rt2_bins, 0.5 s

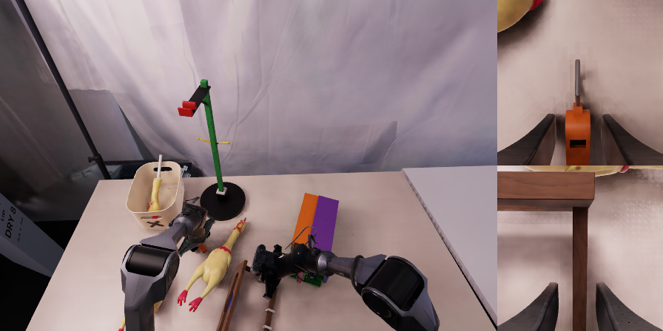R 276 17 41, 16 52 -84, 96 -29 0, 28. L 403 239 20, 10 12 -99, 77 -63 0, 37. Camera -63 51 894, 70 -1 -71, -3 -100 -2

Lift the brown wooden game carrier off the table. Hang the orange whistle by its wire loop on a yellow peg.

0 128 129 128 127 127 128 255 128 128 131 128 130 127 255
